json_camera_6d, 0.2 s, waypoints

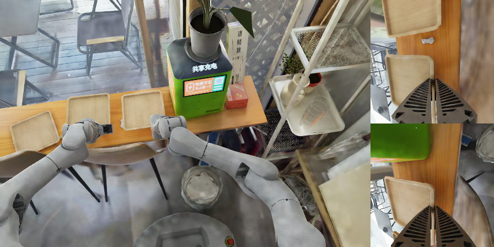R -147 13 1245, -32 1 95, 13 99 4, 9. L -401 29 1220, -16 -1 99, 11 99 2, 8. Camera 1182, 0 -48 -88
{"right": {"position": [-0.147, 0.013, 1.245], "rotation": [0.937, -0.138, 0.320, 0.132, 0.990, 0.040], "gripper": 0.009}, "left": {"position": [-0.401, 0.029, 1.220], "rotation": [0.980, -0.116, 0.161, 0.114, 0.993, 0.024], "gripper": 0.008}}

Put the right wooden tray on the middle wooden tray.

{"right": {"position": [-0.144, 0.022, 1.243], "rotation": [0.937, -0.161, 0.311, 0.130, 0.985, 0.116], "gripper": 0.000}, "left": {"position": [-0.401, 0.029, 1.220], "rotation": [0.980, -0.116, 0.161, 0.114, 0.993, 0.023], "gripper": 0.000}}
